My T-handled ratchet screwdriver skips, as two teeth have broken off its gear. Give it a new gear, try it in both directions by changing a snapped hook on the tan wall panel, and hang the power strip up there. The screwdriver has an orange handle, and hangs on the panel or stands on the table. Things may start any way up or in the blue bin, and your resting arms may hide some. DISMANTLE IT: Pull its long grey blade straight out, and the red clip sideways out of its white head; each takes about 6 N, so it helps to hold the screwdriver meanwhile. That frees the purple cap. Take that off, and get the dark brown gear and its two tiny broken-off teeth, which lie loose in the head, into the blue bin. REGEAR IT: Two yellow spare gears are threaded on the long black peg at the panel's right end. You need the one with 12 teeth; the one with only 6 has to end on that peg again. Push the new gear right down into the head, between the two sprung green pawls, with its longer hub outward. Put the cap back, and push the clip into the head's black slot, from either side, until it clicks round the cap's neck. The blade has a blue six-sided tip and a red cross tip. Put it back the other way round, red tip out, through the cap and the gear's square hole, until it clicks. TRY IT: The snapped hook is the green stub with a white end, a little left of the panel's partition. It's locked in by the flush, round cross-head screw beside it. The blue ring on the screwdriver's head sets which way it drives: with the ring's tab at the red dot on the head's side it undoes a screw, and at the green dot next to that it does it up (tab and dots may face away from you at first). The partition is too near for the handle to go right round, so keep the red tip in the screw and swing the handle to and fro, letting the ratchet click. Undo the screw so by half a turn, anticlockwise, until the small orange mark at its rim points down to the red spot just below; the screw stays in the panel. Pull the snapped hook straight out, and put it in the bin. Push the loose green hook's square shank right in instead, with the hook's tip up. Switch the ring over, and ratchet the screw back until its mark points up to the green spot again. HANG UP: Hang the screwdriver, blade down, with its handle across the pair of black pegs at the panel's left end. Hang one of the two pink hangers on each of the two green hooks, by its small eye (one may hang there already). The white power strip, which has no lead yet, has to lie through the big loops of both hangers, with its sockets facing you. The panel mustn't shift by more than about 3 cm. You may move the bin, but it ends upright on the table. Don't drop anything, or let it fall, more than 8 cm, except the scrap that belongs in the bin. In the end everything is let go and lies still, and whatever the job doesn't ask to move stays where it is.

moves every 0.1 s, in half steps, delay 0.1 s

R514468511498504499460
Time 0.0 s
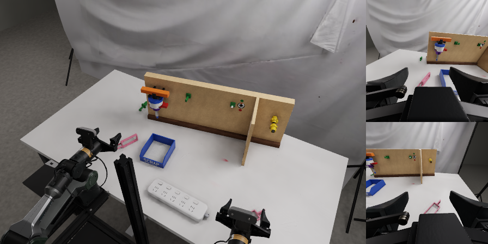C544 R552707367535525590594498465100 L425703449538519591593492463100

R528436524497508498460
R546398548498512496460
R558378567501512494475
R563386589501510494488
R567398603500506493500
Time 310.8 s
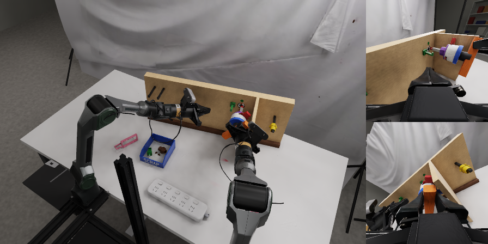C544 R558693445516520597574563475026 L529698476592527529529502404000

R495506497
R495506497
R495506497
R497504498
hold
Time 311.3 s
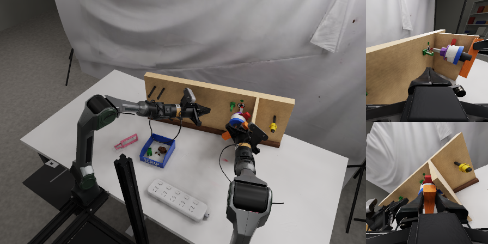C544 R558694445516521597574563475026 L529698476592527529529502404000

hold
hold
R490500478496498488490 L490518473495504504537
R480500455492498479490 L482536445492508509537
R469502435491496476490 L465556414487512513526
R464506427490498482490 L459566389486516515506
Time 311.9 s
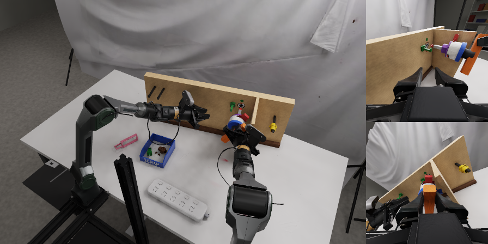C544 R555693440515520597579556476026 L526702472591531527528500404033

R437534457486482485490 L451568380486518515500
R409558492481464484490 L445566381486516515500
R388576517478450482490 L438564386486516515500
R376586528477444479490 L432562387488516516500
R386580527481448481490 L438552402490514513500
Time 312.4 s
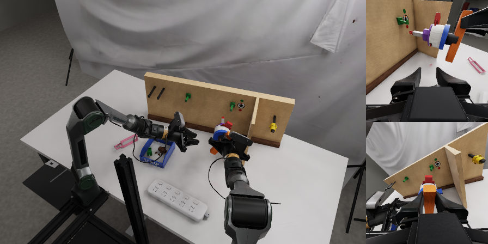C544 R537702435495529595590543492026 L512718446588546512518491402036

R399566528484454484490 L444544415491512511500
R438536521492472490490 L466524447494508506500
R473516514495488497490 L486508473
R493506508 L499498490
R502506508 L502498492
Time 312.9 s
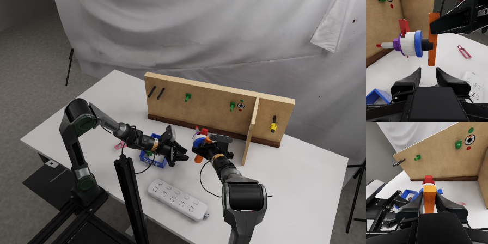C544 R524709438478536591593536509026 L505723436586551506514489402036

R503506507 L502498492
R503506507 L502498492
R504506505 L501500494
R502508504
R502506501
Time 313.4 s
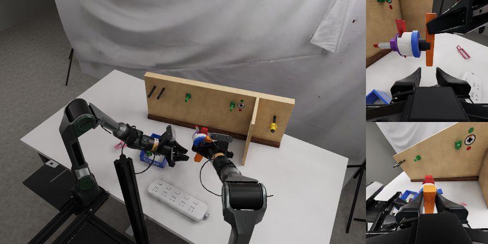C544 R524709439478536591593537508026 L505723435586550506513488402036

R503504499
hold
hold
hold
hold
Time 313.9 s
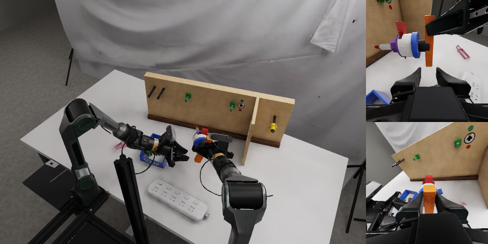C544 R524710438478537590593537507026 L505723435586550505513488402036

L518510501
L534520502
L549528504
L554528507501500498500
L556528508
L556526508
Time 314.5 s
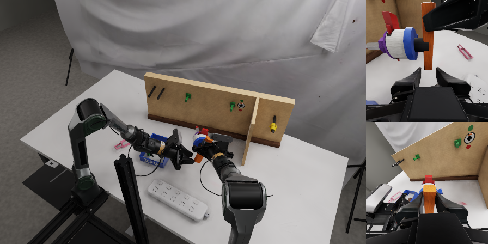C544 R524710438478537590593537507026 L513728434586551504512488401036

L538516507
L522508506
L510502506
L507500504
L507498504
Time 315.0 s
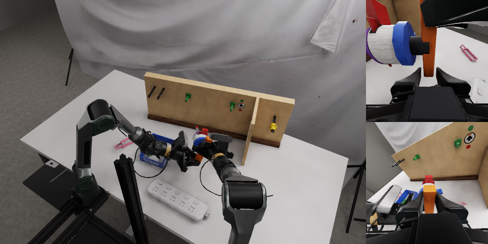C544 R524710438478537590593537507026 L517731435586551505512488401036

L507498504
L505500503
hold
hold
hold
hold
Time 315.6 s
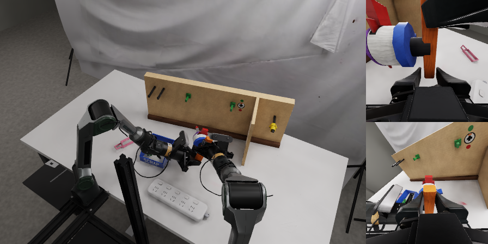C544 R524710438478537590593537507026 L518731435586551505512488401036

L500500500500502500464
L500500500500502500464
L499500502500500500479
L499500502500502500479
L500500500500502500479
hold
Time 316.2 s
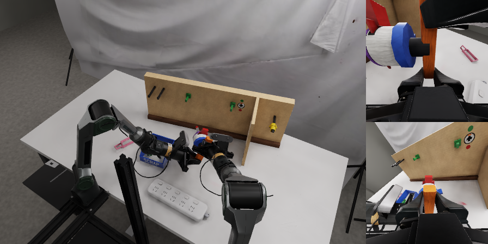C544 R524710438479537590593537507026 L518731435586550504512488401022

hold
hold
hold
R500500500501498498521
R498500499501498498521
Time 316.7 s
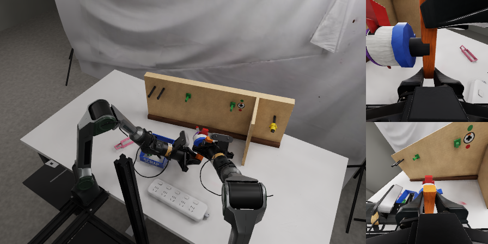C544 R524710439479537590593537507029 L518731435586551504512488401022

R498500499501498498516
R502512497 L500492500
R502518497 L502492501
R502516497 L502492501
R502516497 L500492500
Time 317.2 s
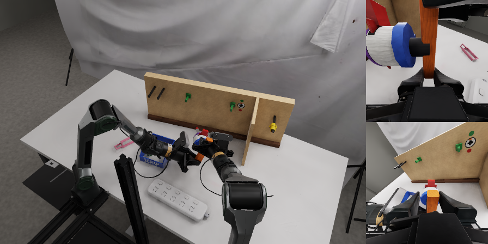C544 R523707439477534591593536509046 L518732435586551503511488401022

R509508473 L500492500
R516500446494502499500 L502492501
R524496428493504500500 L478478501492488490490
R529492424490508501500 L454466503483478485490
R552520436477522503500 L433452514472464476490
R573550444465534504500 L425442525464454471490
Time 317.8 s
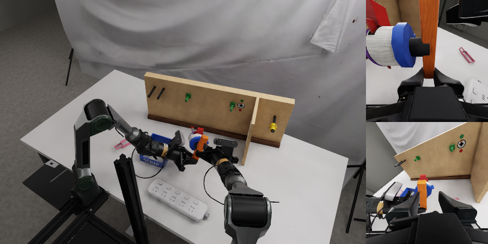C544 R528706427481539590593535504046 L511728435588547508520480404022

R591574442455546506473 L425438539460448466490
R596584434450552505473 L429438548459446464490
R591584422449552507486 L439438559460446462490
R586582411450554510500 L446440563460448462490
R576578401449556511500 L452440569461448460490
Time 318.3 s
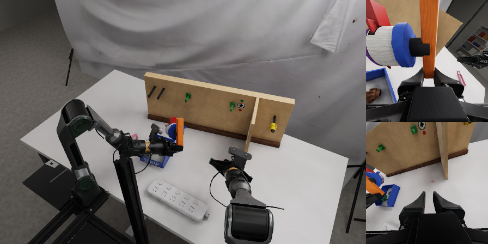C544 R547720414508566575588531463019 L496716445589531532545448427022

R569574392448556513500 L454442573462450459490
R558566381448556513500 L451444573463452457490
R548562373448556513500 L447446573466452456490
R533556363448554513500 L443448571468454453490
R525550357447556515500 L442450573469454451490
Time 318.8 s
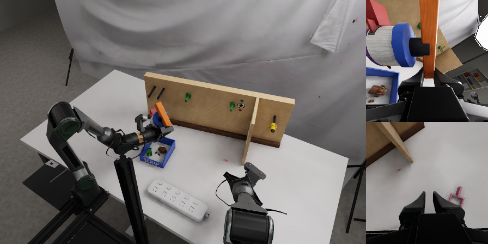C544 R558732392525587542565516426019 L485705460580518557545419462022

R513540366451550515500 L451450578470456449490
R505532375457546514500 L461452581473456449490
R497520416471530510500 L476450591474456447490
R496510453484518507500 L486450597476456446490
R495506478493508503500 L499464591479462453490
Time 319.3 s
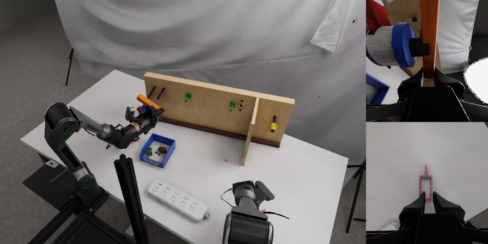C544 R560737373526596513545500411019 L477696475563507577523403490022

R497504486496506502500 L506476580484468460490
R496504488496506502500 L507488551491480476490
R496504488 L506494525497490489490
R496504491 L507498509
R496504491 L507500504
